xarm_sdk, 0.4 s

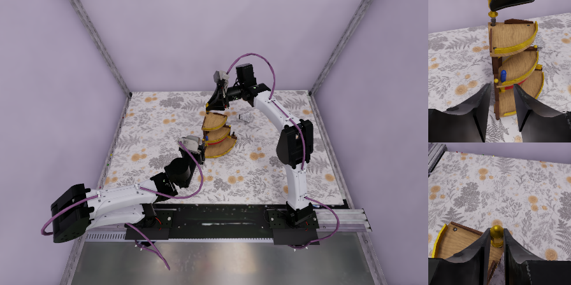R 428 51 250, -13 97 -18, 99 13 1, 16. L 260 84 211, 96 -27 -3, -27 -96 0, 29. Camera -121 10 858, 51 2 -86, 1 -100 -2
right.set_servo_cartesian([427.6, 50.7, 250.3, 175.7, -79.6, 102.0])
right.set_gripper_position(159)
left.set_servo_cartesian([260.4, 84.3, 211.4, 171.3, -88.2, -6.8])
left.set_gripper_position(301)

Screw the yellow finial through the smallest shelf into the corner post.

right.set_servo_cartesian([428.8, 50.8, 246.2, 177.1, -79.5, 100.5])
right.set_gripper_position(0)
left.set_servo_cartesian([260.4, 84.3, 211.5, 171.8, -88.1, -7.3])
left.set_gripper_position(304)
